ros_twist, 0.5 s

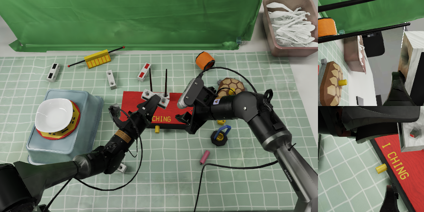R 303 -87 231, 29 57 -76, 89 -46 -1, 50. L 343 1 216, 83 -55 0, -10 -14 98, 26. Camera 6 -30 848, 45 2 -89, 2 -100 -2

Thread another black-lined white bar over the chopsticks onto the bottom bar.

right_twist: {linear: {x: -0.001, y: 0.000, z: -0.001}, angular: {x: 0.00, y: 0.00, z: 0.00}}
right_gripper: {position: 0.052}
left_twist: {linear: {x: 0.104, y: -0.016, z: 0.116}, angular: {x: -0.27, y: 0.05, z: 0.43}}
left_gripper: {position: 0.000}
